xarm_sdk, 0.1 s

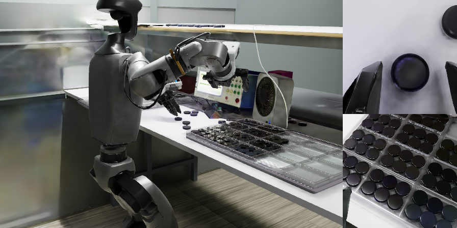R 162 -352 208, 70 37 -61, 46 -89 -2, 82. L 284 63 32, 40 -53 -75, -79 -61 2, 44. Camera -549 -1061 390, 56 79 -25, 81 -58 0
right.set_servo_cartesian([162.3, -351.9, 208.3, -178.3, -52.5, 25.8])
right.set_gripper_position(850)
left.set_servo_cartesian([284.1, 63.4, 32.3, 178.7, -41.8, -51.3])
left.set_gripper_position(454)

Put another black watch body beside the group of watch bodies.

right.set_servo_cartesian([162.4, -351.7, 208.5, -178.3, -52.5, 25.9])
left.set_servo_cartesian([285.4, 64.0, 14.9, 179.1, -41.5, -51.6])
left.set_gripper_position(463)
